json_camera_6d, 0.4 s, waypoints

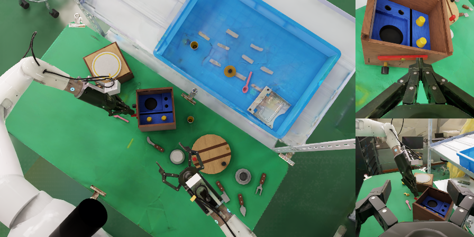R -35 110 1159, -65 -73 23, 76 -64 12, 93. L -192 -26 1432, 72 35 59, 6 82 -57, 0. Camera 1539, 0 -16 -99
{"right": {"position": [-0.035, 0.110, 1.159], "rotation": [-0.059, -0.250, -0.967, 0.760, -0.639, 0.119], "gripper": 0.093}, "left": {"position": [-0.192, -0.026, 1.432], "rotation": [0.686, -0.448, -0.573, 0.065, 0.822, -0.566], "gripper": 0.000}}

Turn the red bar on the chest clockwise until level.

{"right": {"position": [-0.035, 0.110, 1.159], "rotation": [-0.059, -0.250, -0.967, 0.760, -0.639, 0.119], "gripper": 0.093}, "left": {"position": [-0.191, -0.016, 1.443], "rotation": [0.683, -0.451, -0.575, 0.069, 0.824, -0.563], "gripper": 0.000}}
